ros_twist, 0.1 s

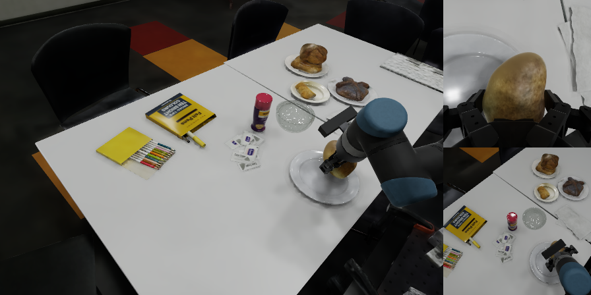R 467 -79 47, 25 -40 -88, -12 -92 38, 77. Camera 253 530 608, 54 -46 -71, -59 -81 7

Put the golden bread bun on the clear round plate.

twist: {linear: {x: 0.000, y: 0.000, z: 0.000}, angular: {x: 0.03, y: 0.03, z: 0.01}}
gripper: {position: 0.085}
